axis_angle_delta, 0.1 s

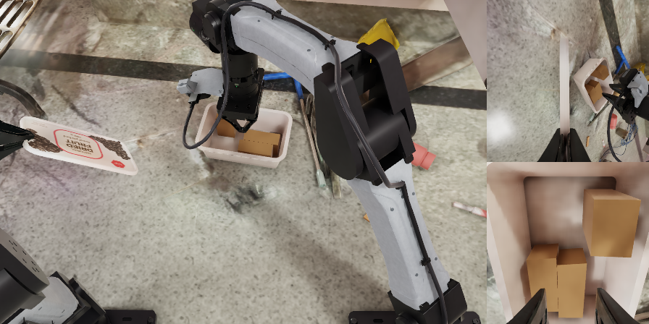R 363 15 88, 0 -1 -100, 98 -18 0, 33. L 225 321 237, 50 -44 -75, 57 -48 67, 5. Camera -120 -10 730, 52 3 -85, 1 -100 -3

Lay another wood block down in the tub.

right position: 0.5 0.1 2.0; rotation: 0.99 -0.12 0.04 10.0; gripper: 3.3
left position: 0.0 0.0 0.0; gripper: 0.0
